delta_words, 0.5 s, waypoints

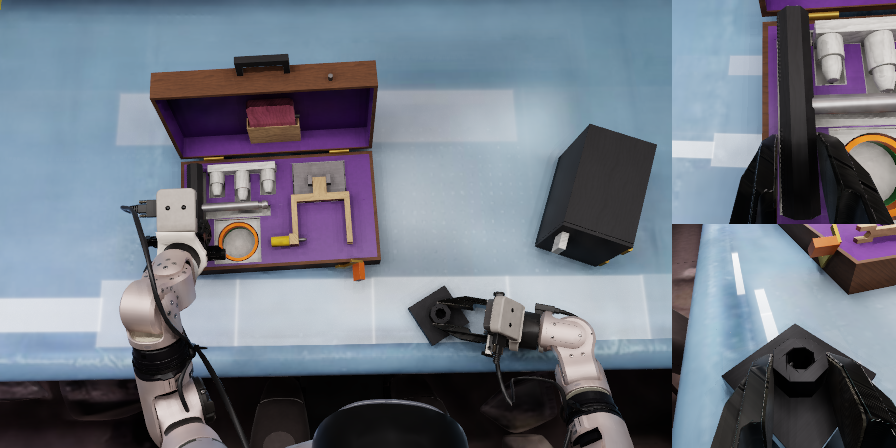R 154 916 118, -93 30 22, 23 0 97, 28. L -202 880 240, -4 78 62, 100 0 6, 22. Camera 940, 0 96 27, 100 0 0

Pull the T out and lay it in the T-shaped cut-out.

R left 1 up 2 tipaway 0 close 28 L left 2 down 1 near 1 tipaway 1 cw 1 tipright 2 close 22
